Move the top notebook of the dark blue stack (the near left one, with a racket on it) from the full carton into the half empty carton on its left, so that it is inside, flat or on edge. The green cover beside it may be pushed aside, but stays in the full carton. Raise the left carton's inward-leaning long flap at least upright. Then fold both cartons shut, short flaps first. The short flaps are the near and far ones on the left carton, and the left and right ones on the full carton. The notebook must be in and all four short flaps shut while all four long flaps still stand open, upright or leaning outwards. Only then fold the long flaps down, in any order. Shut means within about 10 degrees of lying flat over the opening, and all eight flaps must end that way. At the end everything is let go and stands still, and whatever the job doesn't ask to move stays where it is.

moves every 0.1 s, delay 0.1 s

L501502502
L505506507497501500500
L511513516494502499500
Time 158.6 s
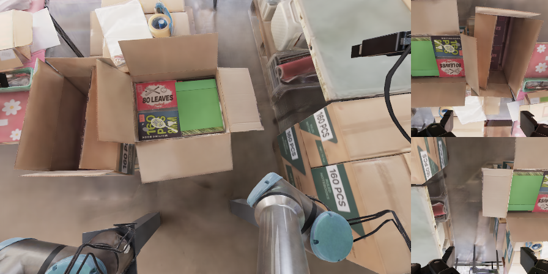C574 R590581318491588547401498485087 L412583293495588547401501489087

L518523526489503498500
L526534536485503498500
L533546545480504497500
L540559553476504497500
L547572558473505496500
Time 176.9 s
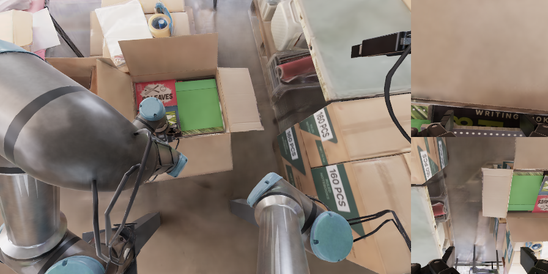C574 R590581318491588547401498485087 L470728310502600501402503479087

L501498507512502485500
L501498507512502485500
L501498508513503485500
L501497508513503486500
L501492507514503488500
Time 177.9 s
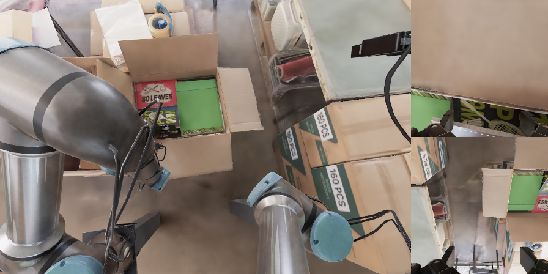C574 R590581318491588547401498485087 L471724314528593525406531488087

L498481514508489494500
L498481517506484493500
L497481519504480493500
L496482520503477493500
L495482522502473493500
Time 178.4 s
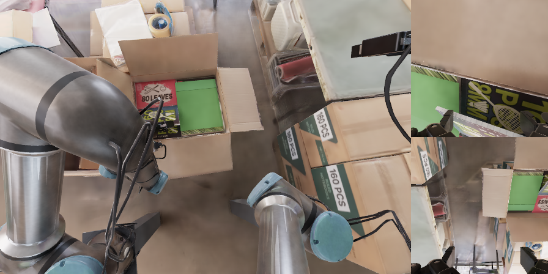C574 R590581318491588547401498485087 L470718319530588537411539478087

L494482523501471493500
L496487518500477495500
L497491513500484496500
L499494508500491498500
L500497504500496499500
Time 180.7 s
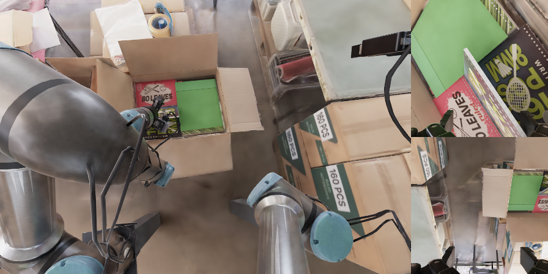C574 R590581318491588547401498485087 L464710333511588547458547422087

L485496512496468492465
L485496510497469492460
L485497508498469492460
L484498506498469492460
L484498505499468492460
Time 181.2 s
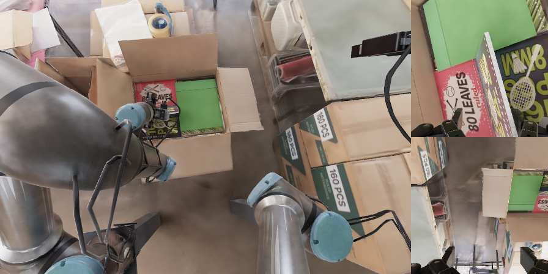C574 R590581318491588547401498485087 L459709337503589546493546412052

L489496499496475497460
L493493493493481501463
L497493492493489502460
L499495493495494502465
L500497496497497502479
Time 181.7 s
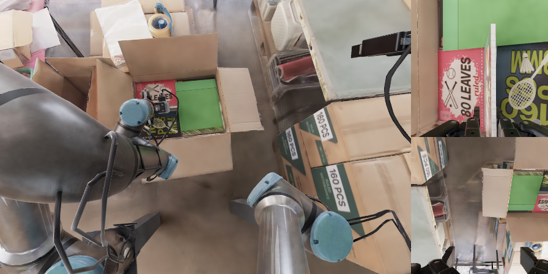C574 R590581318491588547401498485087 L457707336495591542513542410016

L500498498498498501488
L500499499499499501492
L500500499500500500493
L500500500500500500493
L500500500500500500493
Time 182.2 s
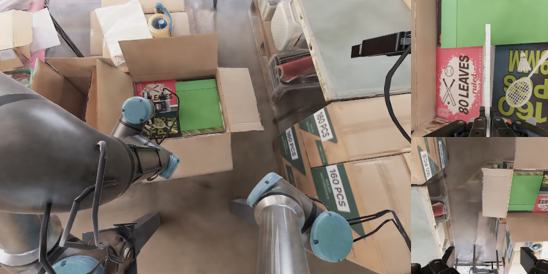C574 R590581318491588547401498485087 L457707335493592540514540410006

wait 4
L501486493
L502471487
L500462486499508501493
L498458487497516502493
L496457489496523504493
L494458491495528505493
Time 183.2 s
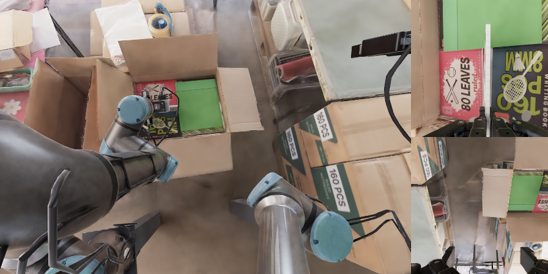C574 R590581318491588547401498485087 L457699333495592539509540409006

L494458493494531505493
L493458493494532505493
L494458494494532505493
L494458494494533505493
L494458494494533505493
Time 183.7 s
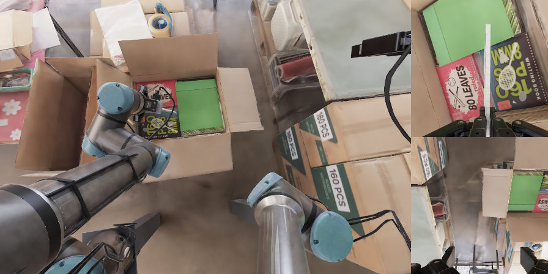C574 R590581318491588547401498485087 L455686330502594534478534408006

L494458494494533505493
L493458494494533505493
L493458494494533505493
L493457494494533505493
L493457494493532505493
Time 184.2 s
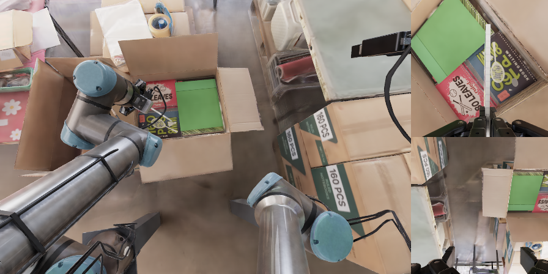C574 R590581318491588547401498485087 L453673328507596525443525422006

L476455488494531504493
L458452481494530504493
L442450474494529504493
L431449470495528504493
L445461476496521503493
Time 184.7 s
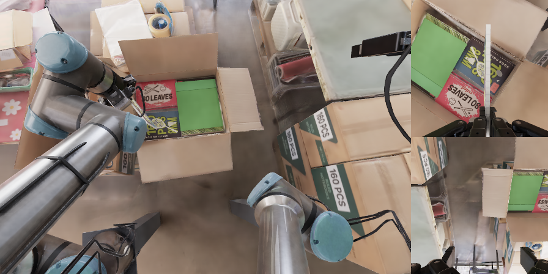C574 R590581318491588547401498485087 L443659323509598516420517442006

L443460475496521503493
L440459473496522503493
L433455471495524503493
L427451468495526504493
L443462475496520503493
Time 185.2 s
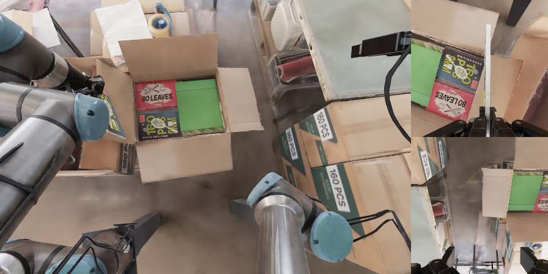C574 R590581318491588547401498485087 L424646315509599509408512462006

L442461474496520503493
L440459473496521503493
L433455471496523503494
L427451469495526504493
L443462475496520503493
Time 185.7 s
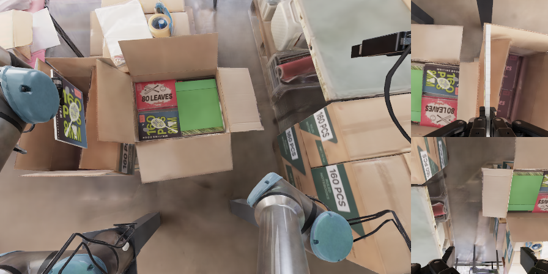C574 R590581318491588547401498485087 L407635308507600504402508481006

L460473482497514502493
L477485489499508501493
L488492495499504500493
L494496498
L497498499
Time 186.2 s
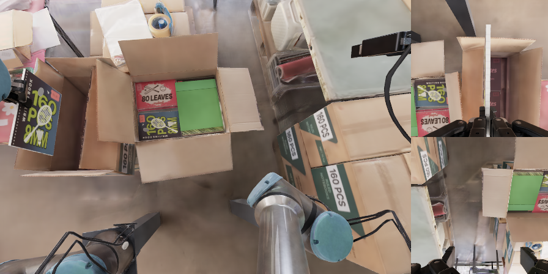C574 R590581318491588547401498485087 L395627303505600500400505495006

hold
hold
hold
hold
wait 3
L500504503
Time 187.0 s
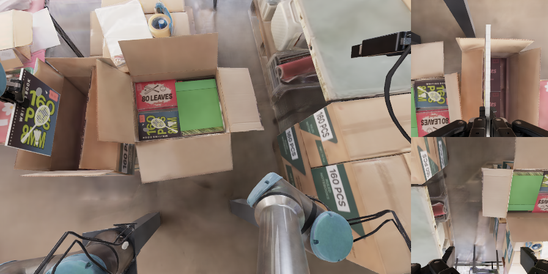C574 R590581318491588547401498485087 L395627303506600500400506496006

L497516508
L492535516
L486557524
L480580529
L475601530
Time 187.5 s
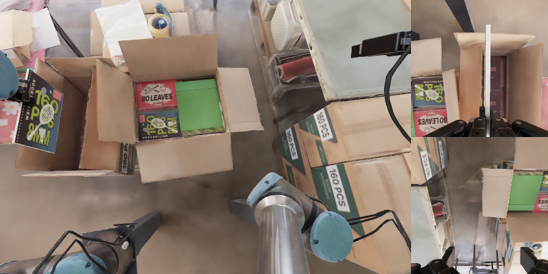C574 R590581318491588547401498485087 L393636307506600500400506496006

L472619527
L477596518
L476605511500500499493
L476612502
L475624493
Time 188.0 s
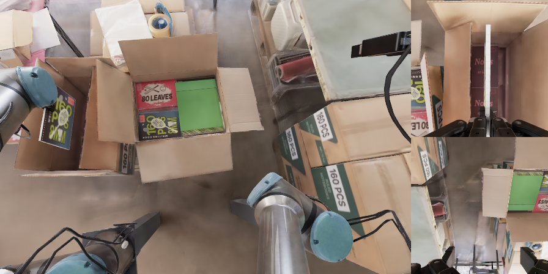C574 R590581318491588547401498485087 L385668314506600500400506496006

L481599491
L482600483
L484597476500500499494
L486597471
L488591467
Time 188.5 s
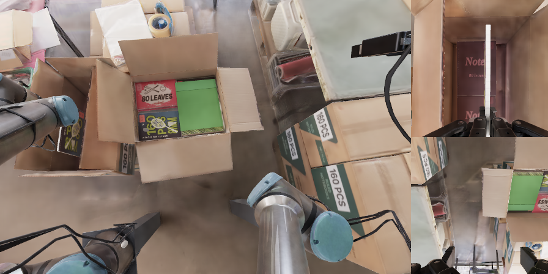C574 R590581318491588547401498485087 L380700310507600500400507496006

L491577468
L494557474
L496536481
L497521489
L498511493
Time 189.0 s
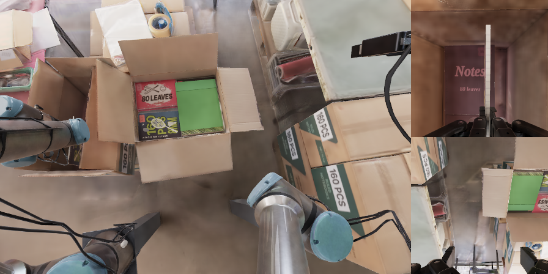C574 R590581318491588547401498485087 L378718303507600500400507495006

L499505496
L499502498
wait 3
L500506500
L500512500
L500518500
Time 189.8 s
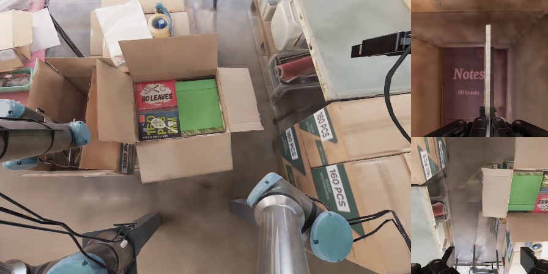C574 R590581318491588547401498485087 L377720302507600500400507496006

L500521501
L500522501
L500520501
L500518501
L500512501
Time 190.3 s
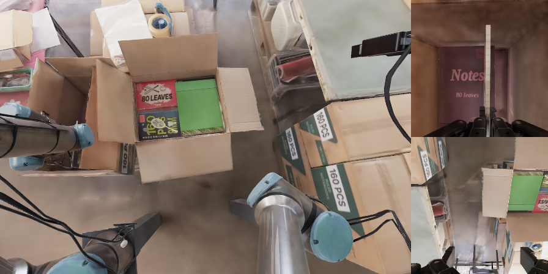C574 R590581318491588547401498485087 L377727301507600500400507496006

L500508502
L500504502501500499514
L500502502501500499510
L500500502501500499510
L500500501500500500510
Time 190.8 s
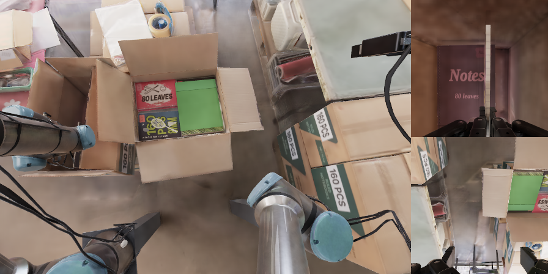C574 R590581318491588547401498485087 L377729302508600500400508496007

L500499501500500500509
hold
hold
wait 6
L494498500500500508500
L488497500499500515500
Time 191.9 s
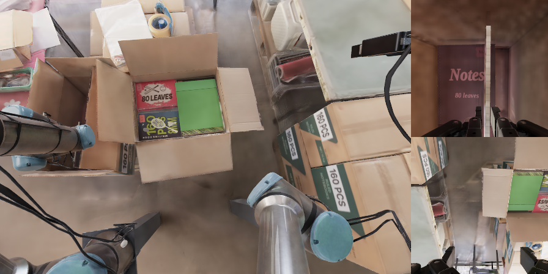C574 R590581318491588547401498485087 L377729302507600500400507496016

L484495499499500517500
L483493499499500517500
L486481499500500512500
L489470499500500506500
L507462488501500494483
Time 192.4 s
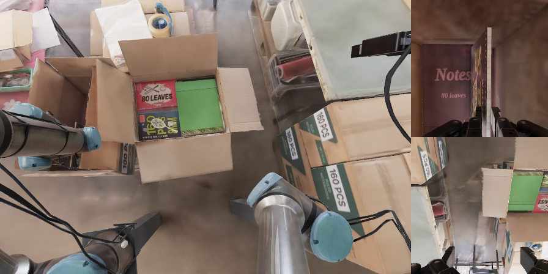C574 R590581318491588547401498485087 L373726302493600500400493496016

L524458477501500484483
L539456466501500476483
L548455459501500470490
L554455455501500468490
L556454454501500466500
